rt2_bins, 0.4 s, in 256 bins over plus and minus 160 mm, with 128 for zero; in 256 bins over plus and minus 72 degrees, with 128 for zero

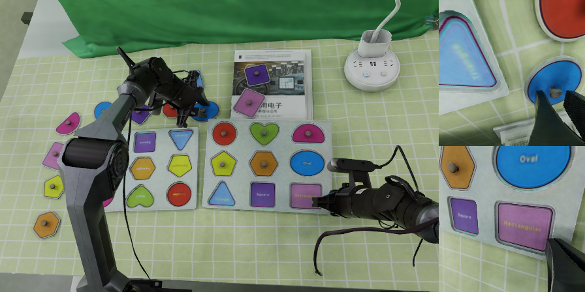R 228 -138 24, 25 40 -88, 9 -92 -39, 1. L 472 166 24, 11 -37 -92, 97 -18 19, 26. Camera 1 -5 837, 41 13 -90, 6 -99 -12

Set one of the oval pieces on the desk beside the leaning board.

0 128 128 128 128 128 128 250 128 128 126 128 128 128 220
